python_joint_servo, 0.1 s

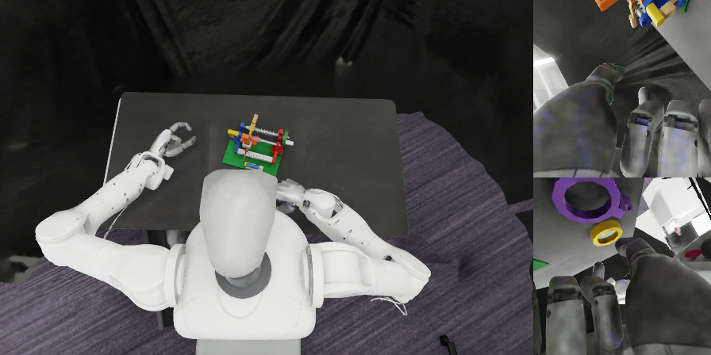R joints -1 -54 55 118 -124 2 16, 250 -54 89, -15 65 -75, -88 -44 -20, 32, tips -40 -79 197, -37 -118 196, -17 -77 100, 3 -78 93, 23 -84 83. L joints 69 -70 -6 96 -39 -22 12, 495 208 159, 34 -87 -36, 88 43 -19, 34, tips -46 73 199, -44 116 199, -20 75 101, 1 77 96, 18 80 85. Camera -9 -42 1240, 30 -2 -95, -2 -100 1
right.servo_j([-0.016, -0.947, 0.963, 2.060, -2.160, 0.033, 0.278])
right.gripper.move(0.032)
right.move_thumb(-0.040, -0.079, 0.197)
right.move_index(-0.037, -0.118, 0.196)
right.move_middle(-0.017, -0.077, 0.100)
right.move_ring(0.003, -0.078, 0.093)
right.move_little(0.023, -0.084, 0.083)
left.servo_j([1.197, -1.218, -0.113, 1.680, -0.677, -0.375, 0.212])
left.gripper.move(0.034)
left.move_thumb(-0.046, 0.073, 0.199)
left.move_index(-0.044, 0.116, 0.199)
left.move_middle(-0.020, 0.075, 0.101)
left.move_ring(0.001, 0.077, 0.096)
left.move_little(0.018, 0.080, 0.085)

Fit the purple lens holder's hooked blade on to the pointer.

right.servo_j([0.019, -0.940, 0.936, 2.060, -2.189, 0.092, 0.280])
left.servo_j([1.183, -1.246, -0.101, 1.692, -0.619, -0.381, 0.232])
left.gripper.move(0.036)
left.move_thumb(-0.046, 0.074, 0.198)
left.move_index(-0.044, 0.116, 0.198)
